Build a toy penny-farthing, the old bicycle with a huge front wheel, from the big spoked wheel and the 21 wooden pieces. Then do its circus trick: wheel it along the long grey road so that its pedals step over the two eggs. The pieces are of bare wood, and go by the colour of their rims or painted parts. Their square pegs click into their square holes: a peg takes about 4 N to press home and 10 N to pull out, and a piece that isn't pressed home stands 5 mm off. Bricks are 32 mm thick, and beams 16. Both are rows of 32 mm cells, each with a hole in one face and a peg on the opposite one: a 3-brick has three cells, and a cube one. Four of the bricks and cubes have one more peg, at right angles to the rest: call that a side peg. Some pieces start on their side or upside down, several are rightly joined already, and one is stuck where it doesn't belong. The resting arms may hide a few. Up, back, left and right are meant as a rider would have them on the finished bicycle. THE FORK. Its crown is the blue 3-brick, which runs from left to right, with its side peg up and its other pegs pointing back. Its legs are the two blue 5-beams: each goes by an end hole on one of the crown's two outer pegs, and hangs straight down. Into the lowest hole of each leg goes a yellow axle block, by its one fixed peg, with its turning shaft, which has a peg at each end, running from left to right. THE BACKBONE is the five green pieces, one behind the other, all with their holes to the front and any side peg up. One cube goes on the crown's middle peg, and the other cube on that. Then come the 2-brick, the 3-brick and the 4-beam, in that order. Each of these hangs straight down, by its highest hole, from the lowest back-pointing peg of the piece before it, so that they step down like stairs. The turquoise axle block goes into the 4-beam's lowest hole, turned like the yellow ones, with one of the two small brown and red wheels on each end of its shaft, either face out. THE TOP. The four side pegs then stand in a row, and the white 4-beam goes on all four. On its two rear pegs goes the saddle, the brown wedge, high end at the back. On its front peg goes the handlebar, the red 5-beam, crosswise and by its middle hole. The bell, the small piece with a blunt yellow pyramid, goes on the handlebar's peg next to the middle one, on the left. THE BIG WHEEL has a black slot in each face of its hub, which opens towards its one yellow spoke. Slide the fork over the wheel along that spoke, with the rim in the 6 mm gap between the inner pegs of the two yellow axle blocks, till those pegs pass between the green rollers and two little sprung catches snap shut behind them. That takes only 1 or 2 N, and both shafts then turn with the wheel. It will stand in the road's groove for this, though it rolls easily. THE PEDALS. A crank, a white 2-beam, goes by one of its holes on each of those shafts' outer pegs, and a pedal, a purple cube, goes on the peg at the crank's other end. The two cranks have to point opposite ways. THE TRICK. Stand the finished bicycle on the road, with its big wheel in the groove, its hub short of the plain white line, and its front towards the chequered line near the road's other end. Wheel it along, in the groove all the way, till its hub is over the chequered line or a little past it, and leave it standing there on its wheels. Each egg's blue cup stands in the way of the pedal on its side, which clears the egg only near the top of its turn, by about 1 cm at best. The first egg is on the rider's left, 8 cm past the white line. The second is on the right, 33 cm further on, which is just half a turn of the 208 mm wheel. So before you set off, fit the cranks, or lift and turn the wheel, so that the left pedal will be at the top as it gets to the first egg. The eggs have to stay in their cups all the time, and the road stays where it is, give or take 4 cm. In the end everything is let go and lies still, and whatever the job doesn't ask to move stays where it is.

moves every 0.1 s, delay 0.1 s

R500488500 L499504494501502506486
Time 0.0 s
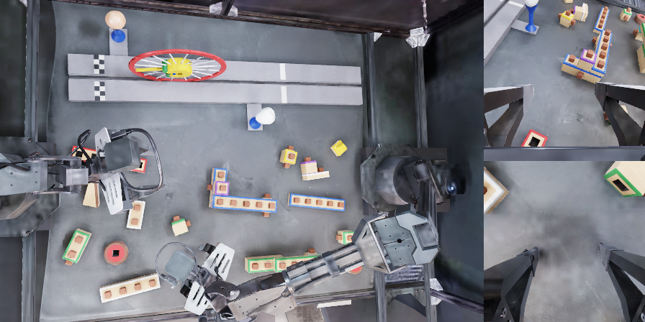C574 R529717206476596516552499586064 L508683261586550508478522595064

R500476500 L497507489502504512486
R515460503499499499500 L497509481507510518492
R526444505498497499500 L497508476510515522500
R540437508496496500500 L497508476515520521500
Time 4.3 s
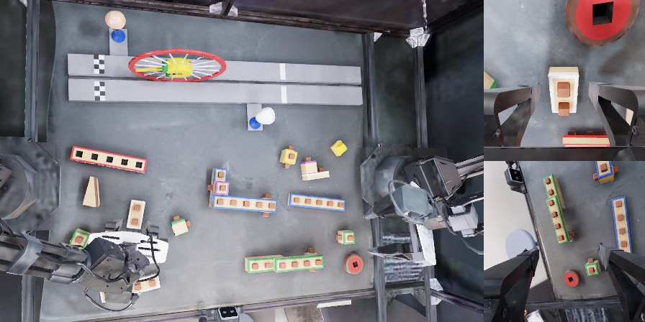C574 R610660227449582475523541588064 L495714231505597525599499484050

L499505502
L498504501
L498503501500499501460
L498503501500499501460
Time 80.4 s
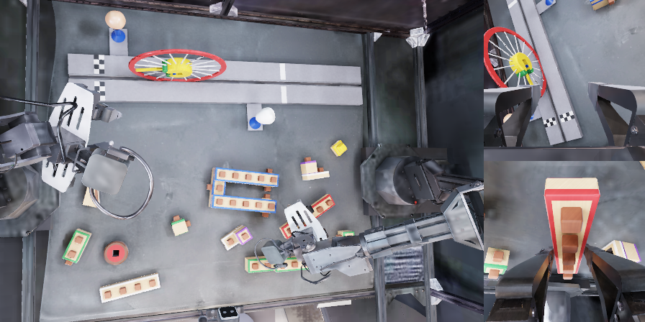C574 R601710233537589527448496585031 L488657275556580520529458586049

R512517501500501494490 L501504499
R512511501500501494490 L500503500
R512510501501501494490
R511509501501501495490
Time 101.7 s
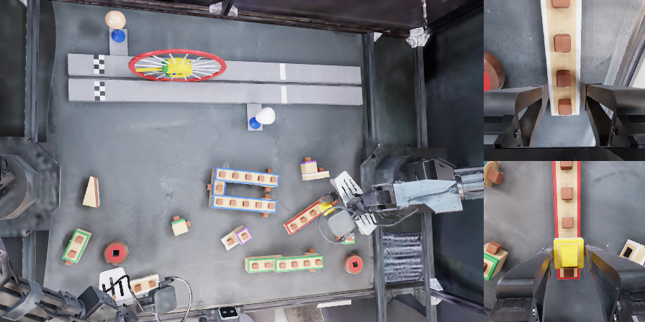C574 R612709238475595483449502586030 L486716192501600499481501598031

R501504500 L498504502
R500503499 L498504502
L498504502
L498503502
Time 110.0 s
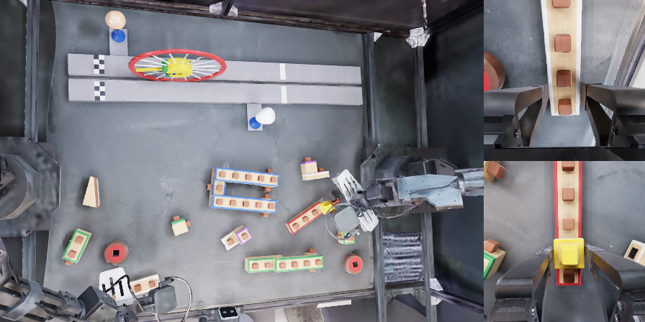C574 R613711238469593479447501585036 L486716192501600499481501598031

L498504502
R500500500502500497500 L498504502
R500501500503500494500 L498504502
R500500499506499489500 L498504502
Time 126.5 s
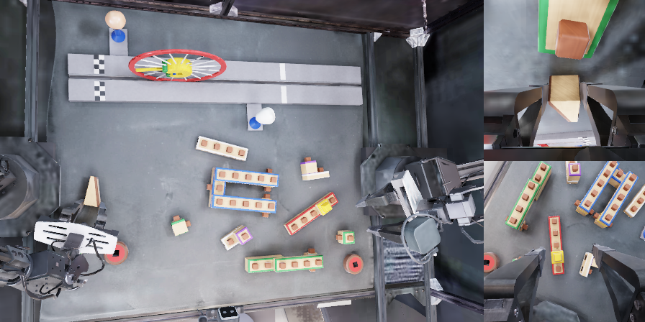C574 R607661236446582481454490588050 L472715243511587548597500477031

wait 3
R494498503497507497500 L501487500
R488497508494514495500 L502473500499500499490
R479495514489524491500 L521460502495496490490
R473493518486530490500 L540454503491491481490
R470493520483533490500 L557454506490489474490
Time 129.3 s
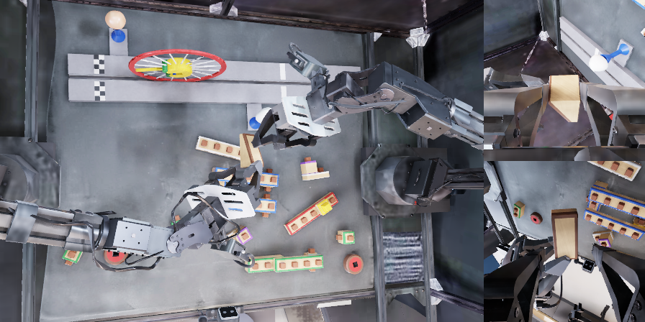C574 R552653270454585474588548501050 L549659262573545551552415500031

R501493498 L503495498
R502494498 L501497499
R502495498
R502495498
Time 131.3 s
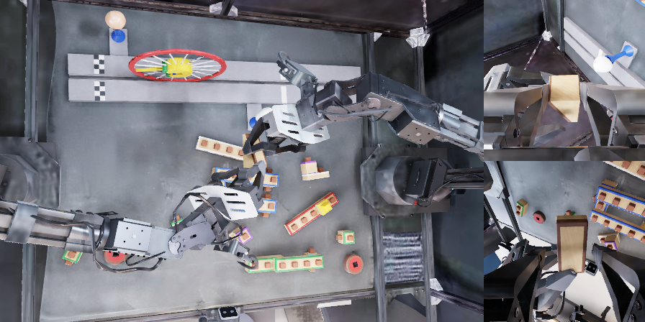C574 R548656268451583473586551501050 L550658262574544551551414501031

R500507501500500499460
R500504501500500500460
R500502500500500500464
R500501499500500500471
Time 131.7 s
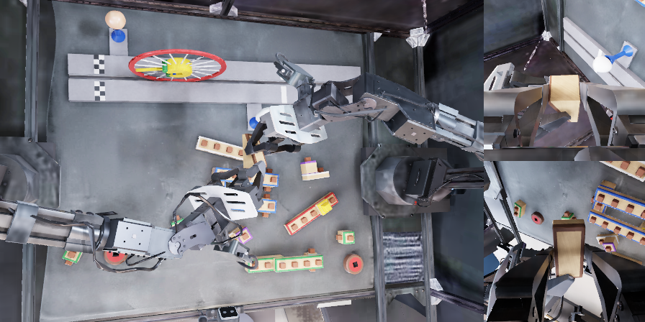C574 R548658268452583472586550501030 L550658261574544551551414501031

R500501500500500500471
R500501500500500500471
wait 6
L500499500500500499514
L500499500500500499512
L500500501500500500510
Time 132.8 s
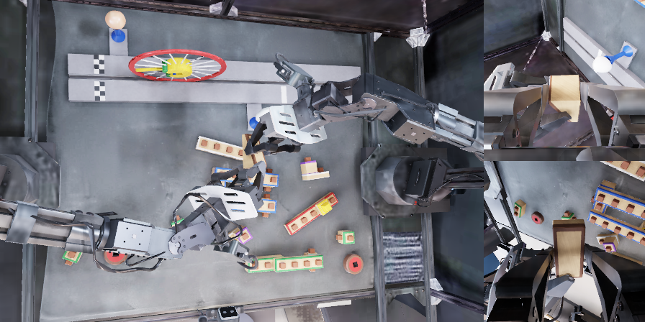C574 R548658268452583472586550501030 L550657261574544551551414500037

L499502499
R501507501503494498490 L490496494
R502514502507488496490 L481491488
R503525503511480492490 L462489493490494500508
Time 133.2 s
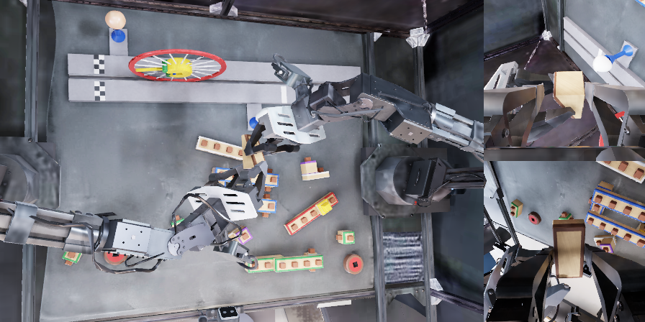C574 R549660268454584472587549506030 L549657261574544551551414501042

R504533505514474490490 L448489500480489500507
R504534505514470489490 L443498511472483501500
R504534506514468489490 L444507516468481502500
R504533506513468489490 L448511519467480502500
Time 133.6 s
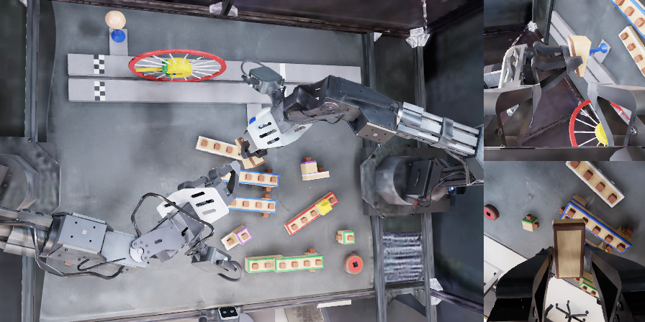C574 R551673269475593474584534542030 L533653260568555548547417529049

R503533505511468488490 L450512521467478501500
R504533506510467487490 L451513519467477500500
R504533506509467487490 L452513517467477499500
R504533506507468487490 L453513516468476498500
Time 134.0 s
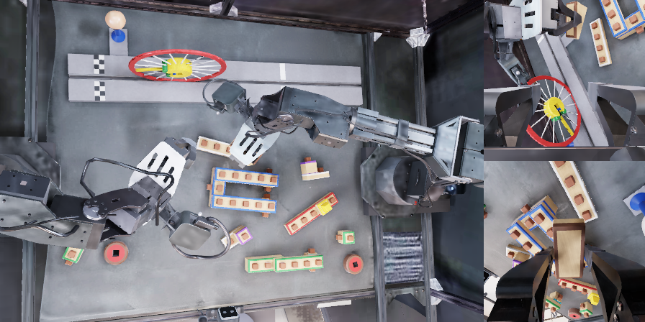C574 R553687271500598481562515577030 L515654266558571539533436569049

R503532506506470487490 L455512515469475498500
R502530506504475488490 L457512512470475496500
R501527505503479490490 L460511510471475495500
R500522504502487494490 L466510508475478494500
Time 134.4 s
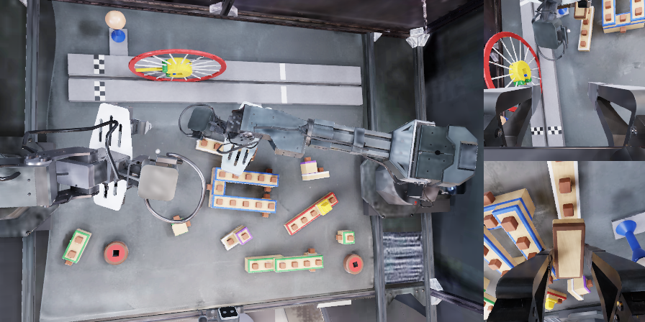C574 R555700273519598490534503594030 L501656271554579529508461592049

R499517503502494498490 L472510506478480495500
R498507502 L478510504483484496500
R498500501 L483510503486487497500
R500497500 L491509500492493499500
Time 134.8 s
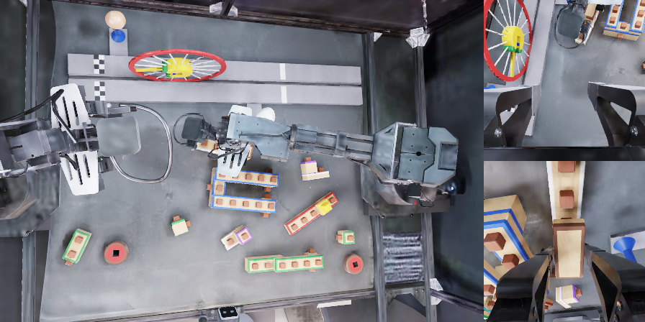C574 R555708274525597495523499597030 L489656274555580522479488597049

R500497500 L497508499496497501500
R500497500 L500508498497500502500
R500497500 L501508498498500502500
R500497499 L501508499
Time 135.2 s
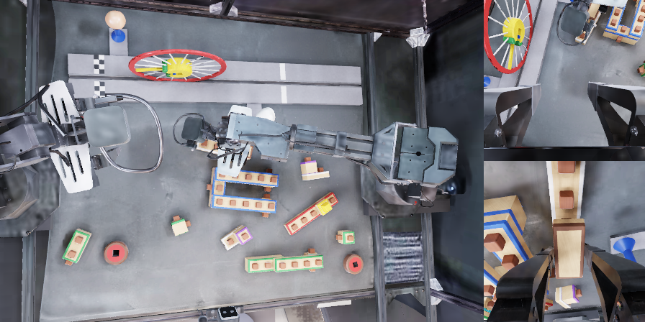C574 R555708274525597495523499597030 L487657274556580521474493596049

R500497500 L501508499
R500497500 L501505499
R500497500 L501504499
R500497500 L501503499
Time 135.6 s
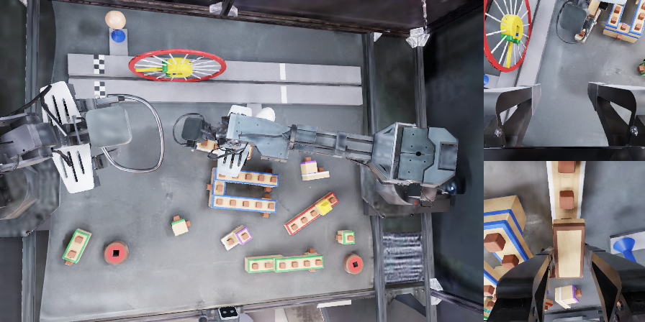C574 R555708274525597495523499597030 L487658274555581521474493596049

R500497500
R500497500
R499497500
R499498500
R499498500
R499498500
R499498500
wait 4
R500500500500501502490
R500500498500501504490
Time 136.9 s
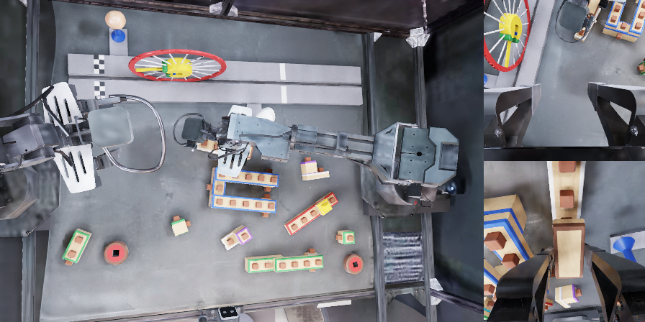C574 R555707274525597495522499597030 L488658274555581520474493596049

R500501499500501503490
hold
R501502500
R501502500
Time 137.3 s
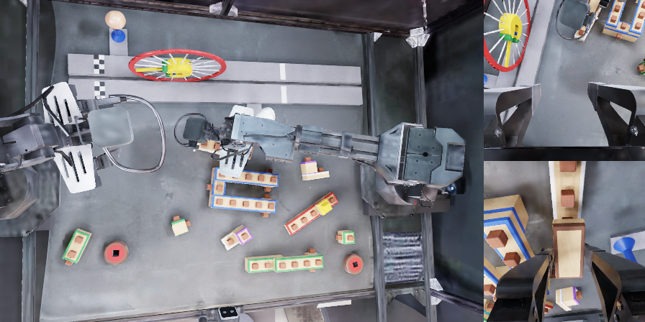C574 R555707273522597495523500597030 L488658274555581520474493596049

R501503500
R501505500
R501505500
R501505500
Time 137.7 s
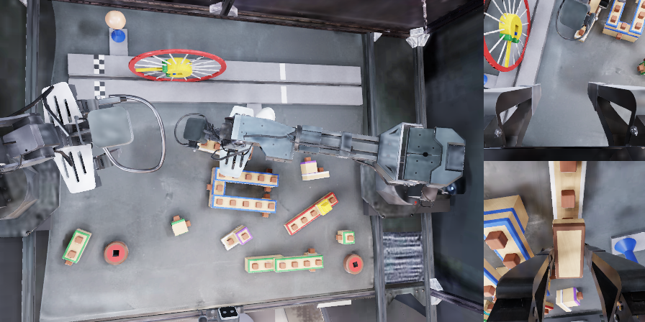C574 R555708273522597495523500597030 L488658274555581520474493596049

R501504500
R501503500
R501503500
R501503500
R501502501
R501502501
R500502500
R500502500
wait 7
R501508500
R502513500
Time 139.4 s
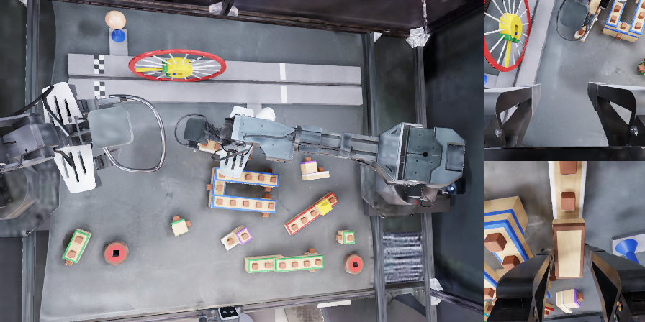C574 R555709273522597495523500597030 L488658274555581520474493596049

R503518501500500498490
R503520501
R504517500
R503514500
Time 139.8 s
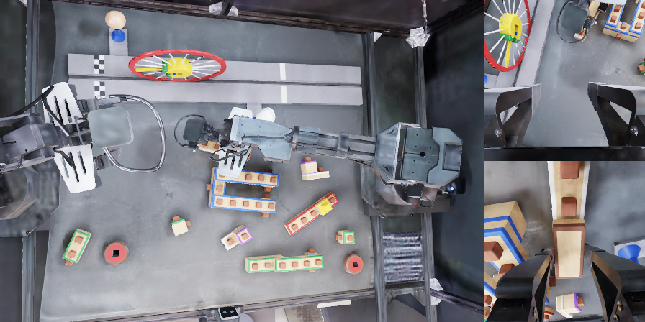C574 R555711273522598495523500597030 L488658274555581520474493596049

R503513500
R503514501
R501502501
R500492500500500500490
R500493500
R499494500
R499495501
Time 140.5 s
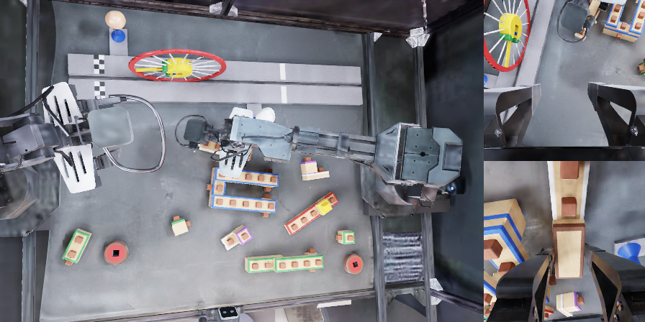C574 R555711273523597495523500597030 L488658274555581520474493596049

R498495501
R498495501
R498495501
R498496501
R498496501
R498496500
R498496500
R498496501
R499497501
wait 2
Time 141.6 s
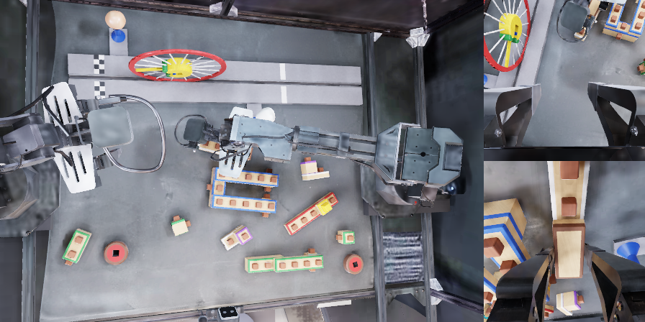C574 R555710273522597495523500597030 L488658274555581520474493596049

hold
hold
hold
R500503500 L504507489499506504514
R500506500 L507515478498512508514
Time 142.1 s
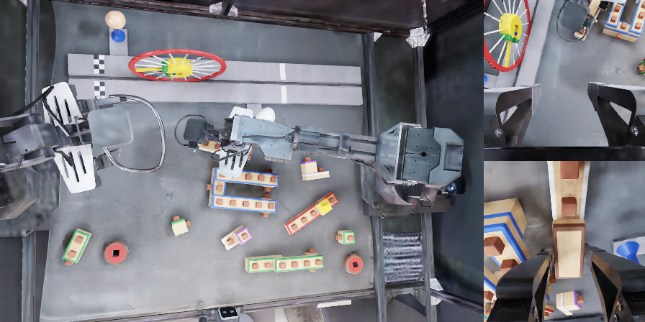C574 R555710273522597495523500597030 L488659274554581520475493597052

R501505499500500500514 L511526462498520515508
R501504499500500500513 L515533452498524520500
R502504499500500499511 L513536445500527523500
R503503500 L511535443501528523500
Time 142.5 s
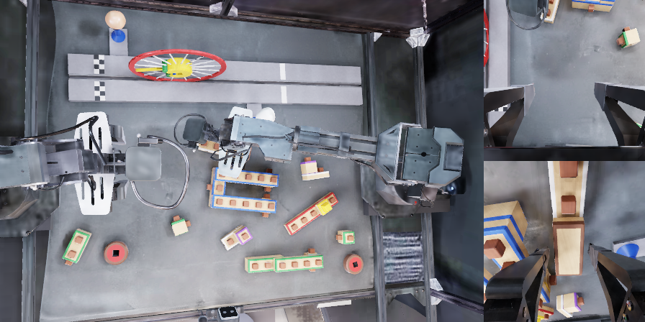C574 R554710273521598495523500597041 L492669260540591505499494600062

R501491500 L505534442503528523500
R499478500 L501534441505528522500
R511464489500495502508 L496535441507528521500
R525456478500491505508 L492535442508528521500
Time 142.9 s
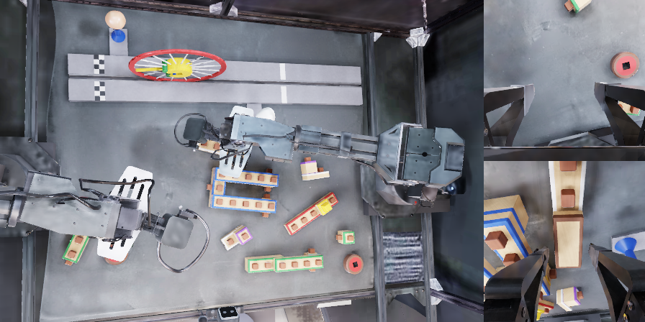C574 R555706273522597495523500597044 L494684239511599499534497594062

R542464466501486507500 L488535446510526519500
R553479457501482506500 L486535449510525517500
R558492454500479507500 L486532458509521513500
R560500453500478507500 L487529466508517511500
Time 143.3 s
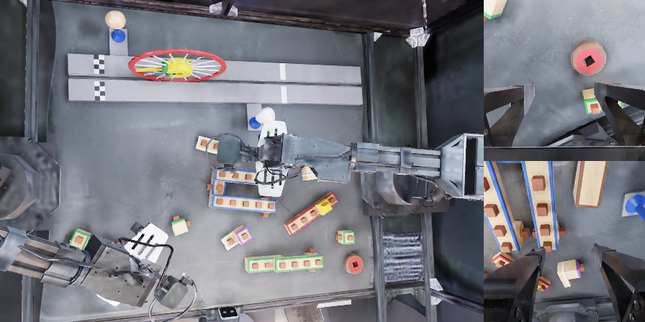C574 R567693265515599498510501599049 L491697222490599509560499580062

R559507455500477507500 L492523481505511506500
R560512455500475506500 L495519492502506502500
R559521458500474505500 L499509499
R558528461500473503500 L499502501
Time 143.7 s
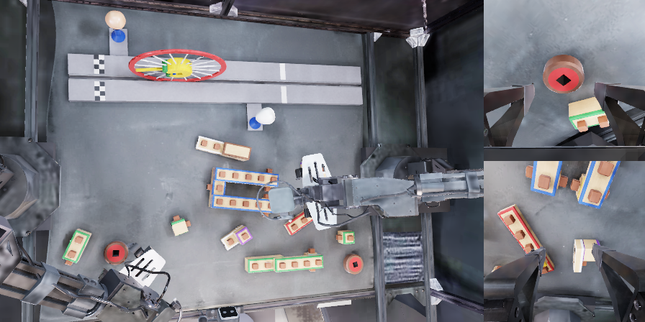C574 R591692247502600500478501598049 L487708212482597518571500570062

R551533469500476501500 L499498502
R544535477501479499500 L499497502
R529534487501487498500 L498497502
R517532494501493497500 L498496502
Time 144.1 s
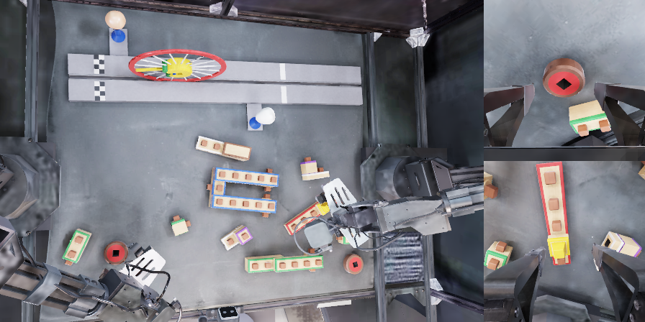C574 R606699238498600499454499589049 L487709212482597518571500570062

R509523498501497497500 L499496502
R507516500501498496500 L500496501
R507512500501498496500 L501497500
R507511500501499496500 L501497499
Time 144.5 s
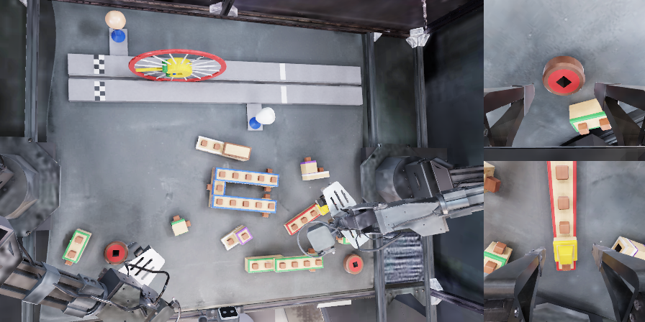C574 R608704236496600499450499587049 L487709213482597519572500570062

R506511500502499496500
R506510500502499496500
R505508500501499497500
R503505500
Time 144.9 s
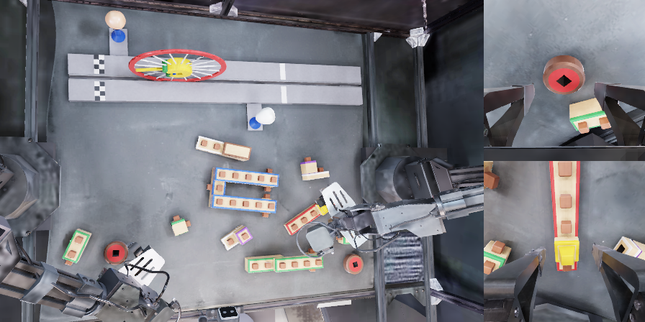C574 R610706236498600500449499586049 L487708213482597518572500569062

R501503500
hold
hold
hold
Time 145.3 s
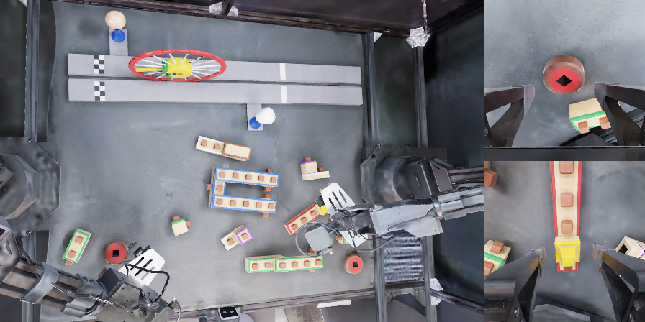C574 R610707236499600500449499586049 L487708213482597518572500569062

hold
R500509500 L498510502
R500519500 L497520504
R500523500 L496525506
R500523499 L495527508
R500514500 L496519507
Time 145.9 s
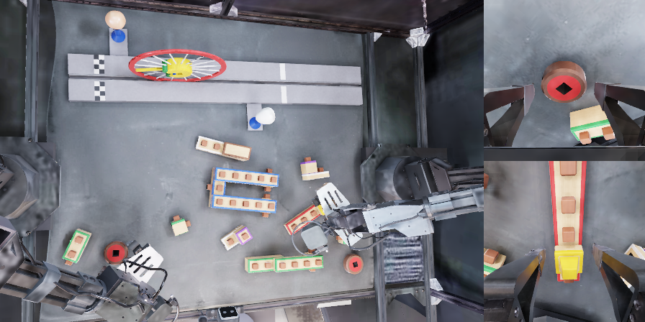C574 R610713236499600500448500586049 L486713213484597517572500569062

R500506500 L497511505
L498506504
L497505504
R500500500500500500460 L497505504502499502460
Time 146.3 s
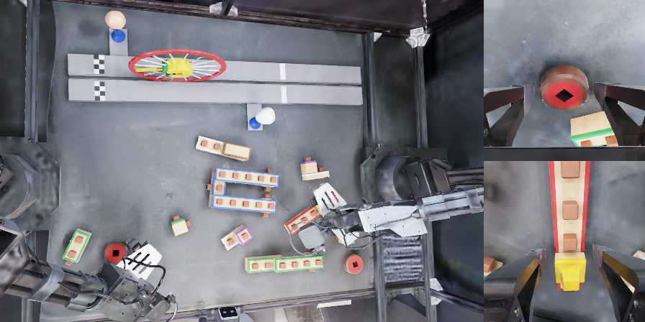C574 R610715236499600500448500585049 L486715214484597517572500569062

R500500500500500500460 L498505504501499502460
R500500500500500500465 L499504503501500502460
R500500500500500500470 L498503503501500501460
R500500500500500500470 L499503503501499501460
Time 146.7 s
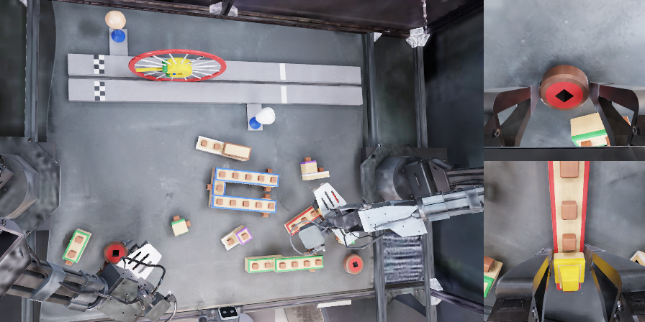C574 R610716236499600500448500585031 L486716214483597518572500569051

R500500500500500500470 L499503503
L499503503
L499503503
L499503503
L499503503
L499503503
L499503503
L499503503
L499503503
L499503503
L499503503
L499503503
L499503503
L499503503
R499487500 L499503503
R499475500 L499503503
R490456502498512505490 L499503503
R480443503496523510490 L499503503
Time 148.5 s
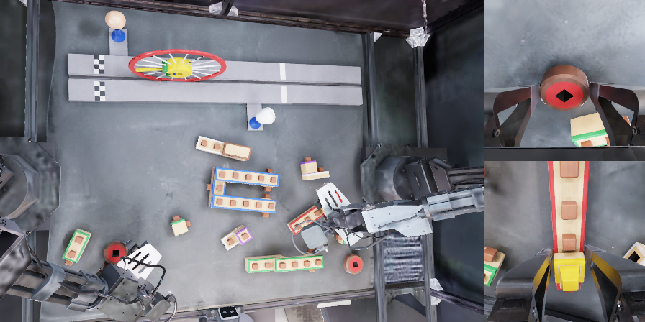C574 R611711237501600501450500586030 L486716214483597518572500569051

R472447509496533510490 L499503503
R466456514496538508490 L499503503
R461471519497539503490 L499503503
R456479522498539500490 L499503503
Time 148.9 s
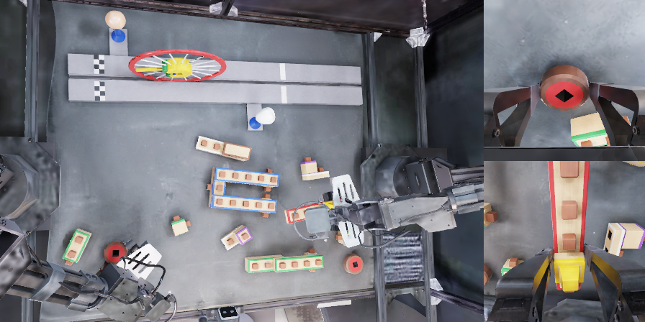C574 R603696239492600499487500599030 L486716214483597518572500569051

R452488525498539498490 L499503503
R450493527498539497490 L499503503
R448494529498539497490 L499503503
R446495530499540497490 L499503503
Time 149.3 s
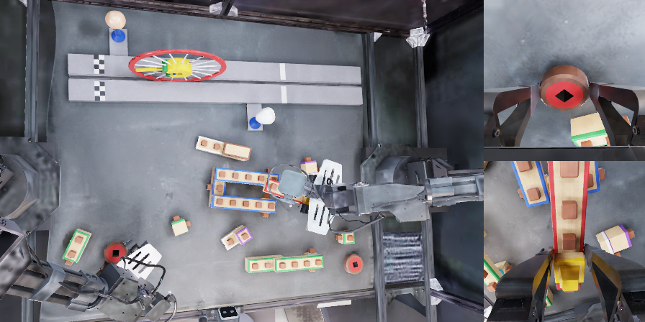C574 R590694245495600500530501595030 L486716214483597518572500569051

R444495531499540499490 L499503503
R443494532499539500490 L499503503
R442494534500539501490 L499503503
R442493534500539501490 L499503503
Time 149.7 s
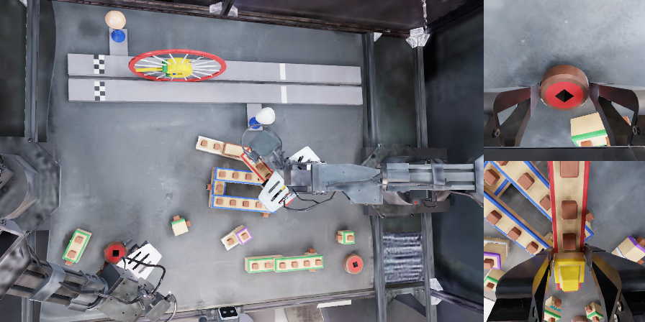C574 R569695255500600500577499564030 L486716214483597518572500569051

R440492535500539503490 L499503503
R440492536500539504490 L499503503
R443498535500539504490 L499503503
R448503533500538503490 L499503503
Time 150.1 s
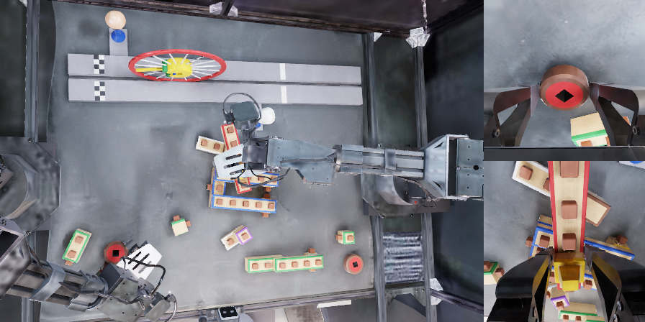C574 R549696265500600500598500519030 L486716214483597518572500569051

R458512527500532501490 L499503503
R468519523500526500490 L499503503
R480517516500515501490 L499503503
R489514511500507502490 L499503503
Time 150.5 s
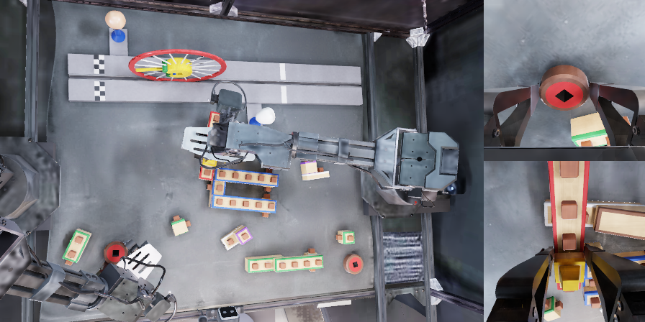C574 R536705271503600500598497481031 L486716214483597518572500569051

R493501508501503503490 L499503503
R495494507501502503490 L499503503
R496494507 L499503503
R497494507 L499503503
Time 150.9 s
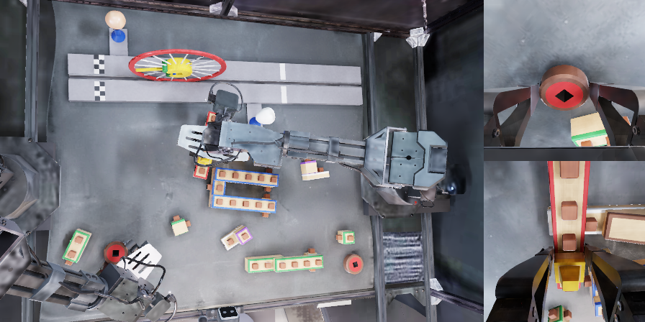C574 R535709272502600500597498478031 L486716214483597518572500569051

R497494507 L499503503
R496493507 L499503503
R497494506 L499503503
R497494506 L499503503
R498494506 L499503503
R498494504 L499503503
R499495501 L499503503
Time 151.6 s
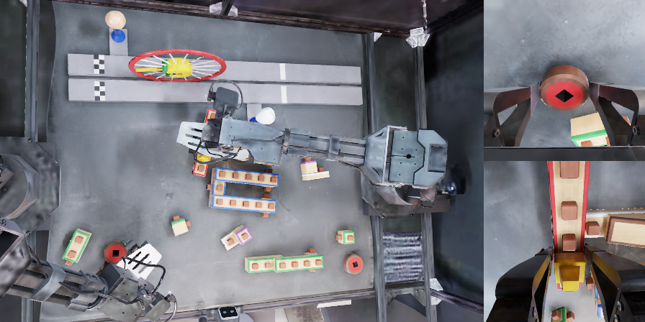C574 R534708274501600500597499477031 L486716214483597518572500569051

R499496499 L499503503
R500496498 L499503503
R500497499 L499503503
R499497498 L499503503
R500497499 L499503503
R500497499 L499503503
R499497500 L499503503
R499497500 L499503503
R500498499 L499503503
R499498500 L499503503
R499498500 L499503503
L499503503
